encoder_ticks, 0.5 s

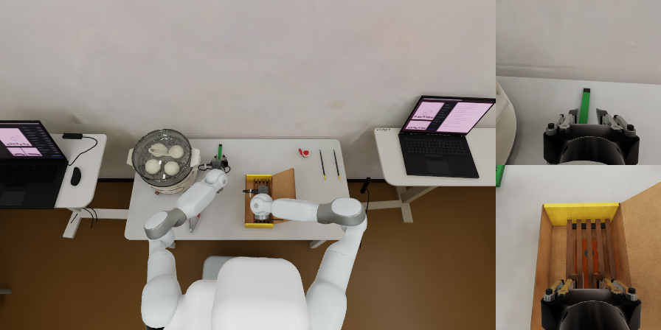R joints 17 61 -85 93 137 -3 56, 510 -67 42, 38 1 -93, 2 -100 0, 30. L joints 8 -70 44 -51 -81 12 -36, 760 164 52, 79 8 -61, 10 -99 1, 36. Camera 58 -16 1413, 43 1 -90, 3 -100 0
2240,2747,1077,3110,3607,2013,2686,30,2142,1253,2546,1467,1128,2185,1637,36

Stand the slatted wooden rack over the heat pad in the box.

2208,2729,1071,3127,3548,2054,2678,15,2142,1253,2546,1467,1128,2185,1637,36
